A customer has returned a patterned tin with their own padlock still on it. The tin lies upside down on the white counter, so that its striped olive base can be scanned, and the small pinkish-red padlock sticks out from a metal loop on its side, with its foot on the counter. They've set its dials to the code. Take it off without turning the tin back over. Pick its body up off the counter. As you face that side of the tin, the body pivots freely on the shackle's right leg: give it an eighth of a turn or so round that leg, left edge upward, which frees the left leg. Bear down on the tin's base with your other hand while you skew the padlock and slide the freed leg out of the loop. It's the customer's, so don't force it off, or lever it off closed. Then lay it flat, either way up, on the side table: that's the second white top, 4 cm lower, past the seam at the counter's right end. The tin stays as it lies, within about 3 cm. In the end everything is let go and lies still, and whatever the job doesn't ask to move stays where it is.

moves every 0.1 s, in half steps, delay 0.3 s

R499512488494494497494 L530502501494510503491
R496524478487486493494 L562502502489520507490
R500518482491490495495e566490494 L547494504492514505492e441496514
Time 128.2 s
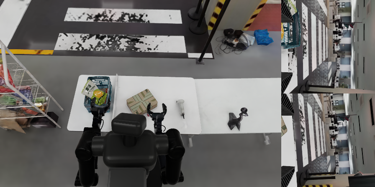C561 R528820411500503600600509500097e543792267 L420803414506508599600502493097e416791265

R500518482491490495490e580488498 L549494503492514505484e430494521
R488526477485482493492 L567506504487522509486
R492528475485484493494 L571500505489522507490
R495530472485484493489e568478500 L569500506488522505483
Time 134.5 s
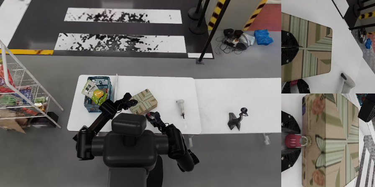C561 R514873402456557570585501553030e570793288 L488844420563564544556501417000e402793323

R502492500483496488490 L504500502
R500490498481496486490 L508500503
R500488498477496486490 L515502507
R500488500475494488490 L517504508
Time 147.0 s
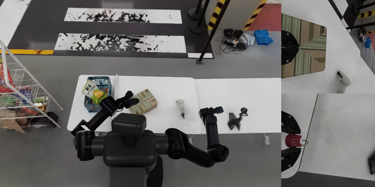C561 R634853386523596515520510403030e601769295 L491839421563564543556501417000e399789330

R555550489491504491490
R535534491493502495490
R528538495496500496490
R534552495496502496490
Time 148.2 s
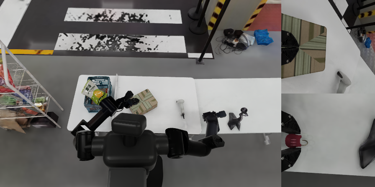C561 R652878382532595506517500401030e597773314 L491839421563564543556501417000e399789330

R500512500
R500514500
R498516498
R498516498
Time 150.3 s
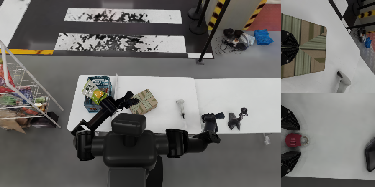C561 R653885382532594505517500401046e594775321 L491839421563564543556501417000e399789330

hold
R494482501
R490466499
R488448497
R485438493
R486440497
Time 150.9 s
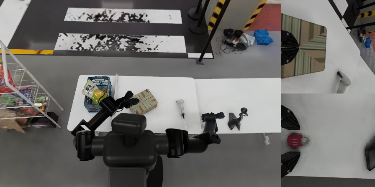C561 R652882382532595505516500401046e595774317 L491839421563564543556501417000e399789330

R488448497
R494472499
R500492498
hold
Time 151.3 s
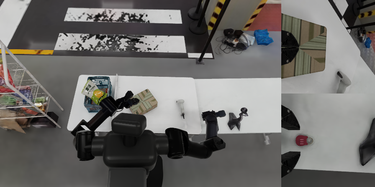C561 R649870382532595505516500401046e599772308 L491839421563564543556501417000e399789330

hold
hold
hold
hold
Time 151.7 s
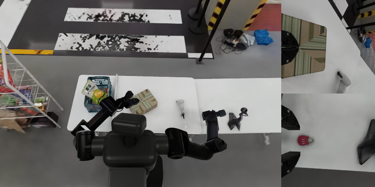C561 R649869382532594505516500401046e600771306 L491839421563564543556501417000e399789330

hold
hold
hold
hold
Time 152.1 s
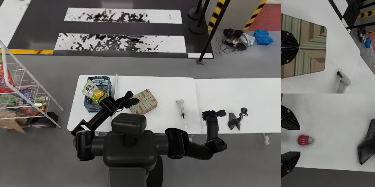C561 R649869381532594505516500401046e600771306 L491839421563564543556501417000e399789330

hold
hold
hold
hold
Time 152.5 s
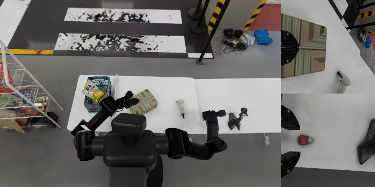C561 R649869381532594505516500401046e600771306 L491839421563564543556501417000e399789330

hold
hold
hold
hold
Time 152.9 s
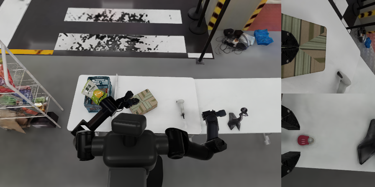C561 R649869381532594505516500401046e600771306 L491839421563564543556501417000e399789330

done
